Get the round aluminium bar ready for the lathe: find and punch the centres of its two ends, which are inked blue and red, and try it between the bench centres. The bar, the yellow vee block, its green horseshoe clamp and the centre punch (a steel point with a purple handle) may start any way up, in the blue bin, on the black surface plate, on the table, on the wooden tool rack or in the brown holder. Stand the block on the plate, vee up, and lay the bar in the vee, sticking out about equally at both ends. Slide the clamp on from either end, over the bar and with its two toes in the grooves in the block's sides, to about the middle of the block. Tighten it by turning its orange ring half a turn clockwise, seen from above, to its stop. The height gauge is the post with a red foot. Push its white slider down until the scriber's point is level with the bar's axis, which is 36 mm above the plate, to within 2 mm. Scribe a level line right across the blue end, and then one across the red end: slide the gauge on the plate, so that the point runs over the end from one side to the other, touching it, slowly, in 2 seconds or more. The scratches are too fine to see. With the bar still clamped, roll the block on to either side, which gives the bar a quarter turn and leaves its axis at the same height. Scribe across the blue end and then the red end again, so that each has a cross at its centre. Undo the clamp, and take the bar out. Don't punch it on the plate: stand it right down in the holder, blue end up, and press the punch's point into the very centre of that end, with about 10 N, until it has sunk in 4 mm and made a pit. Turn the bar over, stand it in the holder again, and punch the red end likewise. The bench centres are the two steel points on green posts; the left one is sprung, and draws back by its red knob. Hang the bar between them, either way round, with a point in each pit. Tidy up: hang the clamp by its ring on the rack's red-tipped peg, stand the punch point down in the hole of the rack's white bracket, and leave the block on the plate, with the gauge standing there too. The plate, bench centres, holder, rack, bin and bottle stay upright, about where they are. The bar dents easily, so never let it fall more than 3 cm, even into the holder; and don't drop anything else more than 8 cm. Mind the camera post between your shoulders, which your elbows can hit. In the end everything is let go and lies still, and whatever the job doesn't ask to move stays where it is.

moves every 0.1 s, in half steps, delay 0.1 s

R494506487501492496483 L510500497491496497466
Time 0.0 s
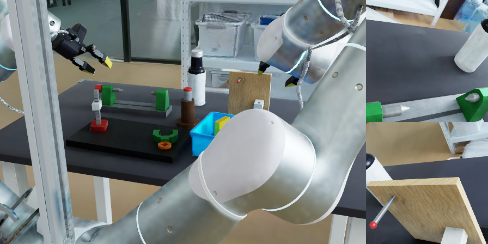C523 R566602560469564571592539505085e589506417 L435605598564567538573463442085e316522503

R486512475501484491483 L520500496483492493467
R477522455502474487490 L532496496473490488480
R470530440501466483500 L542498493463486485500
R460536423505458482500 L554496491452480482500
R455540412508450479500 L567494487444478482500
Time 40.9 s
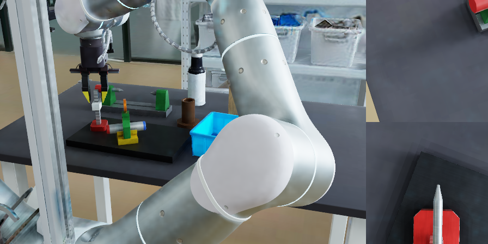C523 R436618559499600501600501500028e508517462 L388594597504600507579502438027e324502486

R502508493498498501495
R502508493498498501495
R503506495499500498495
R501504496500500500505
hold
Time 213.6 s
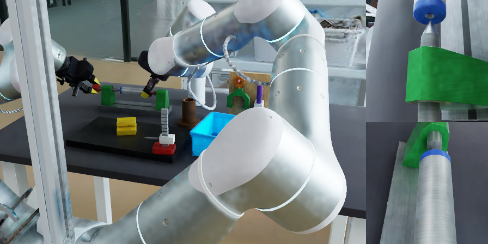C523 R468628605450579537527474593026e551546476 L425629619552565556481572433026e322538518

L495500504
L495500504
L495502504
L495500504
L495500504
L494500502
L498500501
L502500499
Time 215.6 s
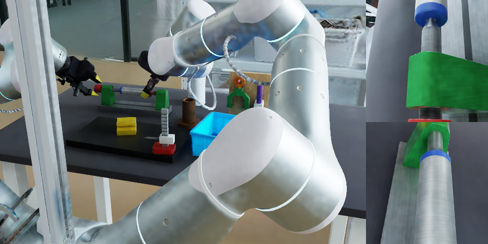C523 R468628605450579537527474593026e551546476 L425629618551565556481572433044e321538517

L444472484
L412468493
L391468500
L389470507
L399474507
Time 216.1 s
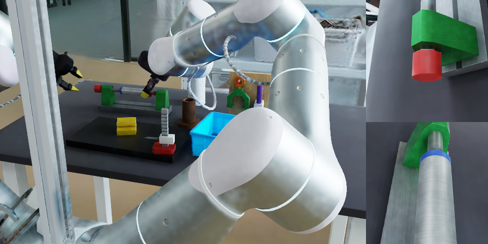C523 R468628605450579537527474593026e551546476 L407623617551566555480572434044e308536508

L434482505
L461486502
L487494498
L497496497
hold
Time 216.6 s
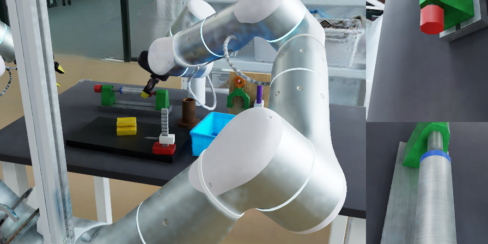C523 R468628605450579537527474593026e551546476 L394620618551565556481572433044e299536501

hold
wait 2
R502500499499500498521
R502500499499500498521
R502500499500500500516
hold
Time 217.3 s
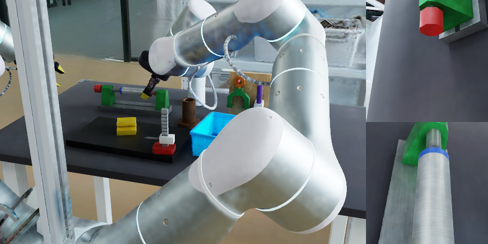C523 R469628606451579537527473593043e551545476 L394620617551565556481572433044e299536500

R497502499
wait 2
R503492495
R508484491
R518462486
R526446483
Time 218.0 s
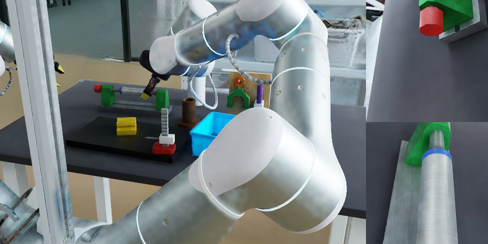C523 R470627604450579536526474593044e553544475 L395620617551565556481572433044e299536500

R532424481
R533412479
R526422483
R519436488
R510466491
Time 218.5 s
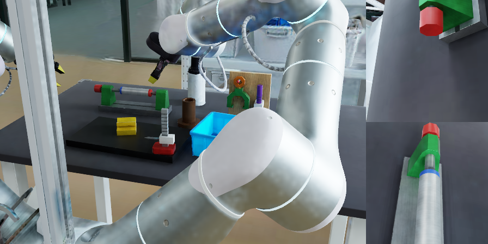C523 R476611600450579537526473593044e560535469 L395620617551565556481572433044e299536500

R503488495
hold
hold
hold
hold
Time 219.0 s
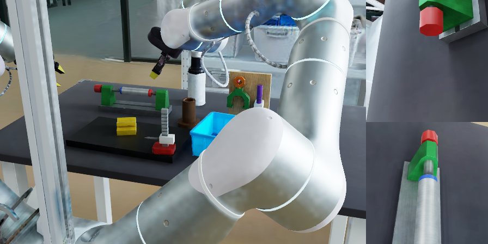C523 R477608599450579537526473593044e561533467 L395620617551565556481572433044e299536500

hold
hold
hold
hold
hold
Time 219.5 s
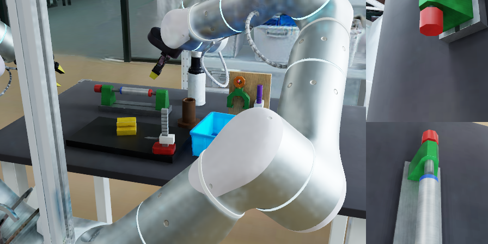C523 R477609599450579537527473593044e561533467 L395620617551565556481572433044e299536500

hold
hold
hold
hold
hold
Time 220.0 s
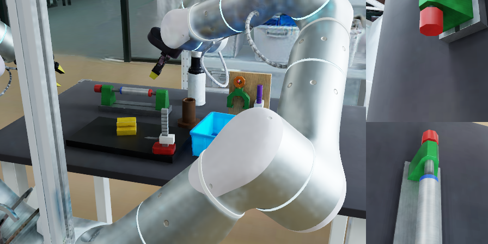C523 R477609599450579537527473593044e561533467 L395620617551565556481572433044e299536500

done
